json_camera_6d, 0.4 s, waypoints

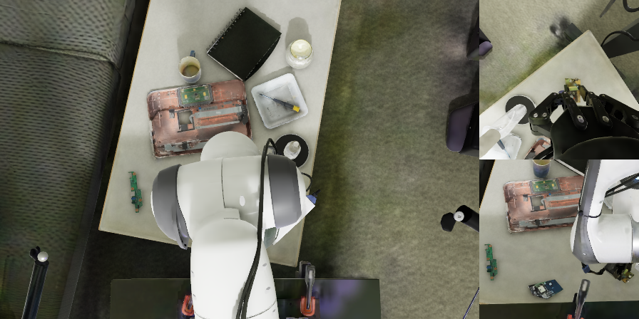R 80 138 1414, 16 29 94, -75 66 -7, 36. Camera 1470, 0 -15 -99
{"arm": {"position": [0.080, 0.138, 1.414], "rotation": [0.641, 0.695, -0.326, -0.750, 0.657, -0.074], "gripper": 0.036}}

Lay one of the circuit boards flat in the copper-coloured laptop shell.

{"arm": {"position": [-0.046, 0.021, 1.411], "rotation": [0.324, 0.870, -0.371, -0.943, 0.330, -0.049], "gripper": 0.000}}
